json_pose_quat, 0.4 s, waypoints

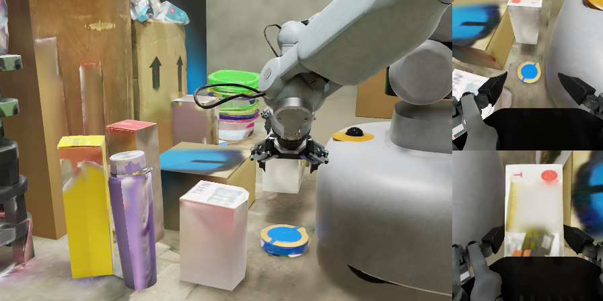R 288 -101 206, -5 47 -88, 100 6 -2, 90. L 226 170 217, 15 -68 -72, -98 -21 0, 91. Camera 53 1054 529, 32 -90 -29, -94 -33 0
{"right": {"position": [0.288, -0.101, 0.206], "rotation": [0.184, -0.667, -0.704, -0.160], "gripper": 0.090}, "left": {"position": [0.226, 0.170, 0.217], "rotation": [0.234, 0.720, -0.584, 0.292], "gripper": 0.091}}

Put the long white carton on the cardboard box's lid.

{"right": {"position": [0.335, -0.087, 0.300], "rotation": [0.187, -0.662, -0.707, -0.164], "gripper": 0.072}, "left": {"rotation": [0.234, 0.720, -0.584, 0.293], "gripper": 0.092}}
